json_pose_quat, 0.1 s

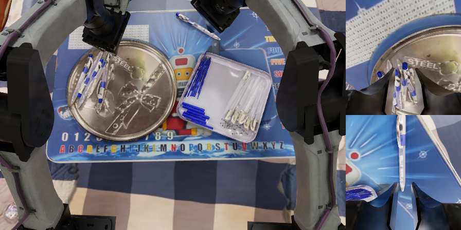R 513 -66 48, 28 39 -88, 83 -55 2, 21. L 440 192 42, 28 -9 -96, -38 -93 -2, 30. Camera 53 8 733, 30 3 -95, 4 -100 -2
{"right": {"position": [0.513, -0.066, 0.048], "rotation": [0.108, -0.852, -0.461, -0.224], "gripper": 0.021}, "left": {"position": [0.440, 0.192, 0.042], "rotation": [0.018, 0.970, -0.192, 0.148], "gripper": 0.030}}

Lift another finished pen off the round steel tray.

{"right": {"position": [0.515, -0.065, 0.079], "rotation": [0.104, -0.845, -0.461, -0.249], "gripper": 0.020}, "left": {"position": [0.434, 0.192, 0.030], "rotation": [0.017, 0.973, -0.192, 0.130]}}
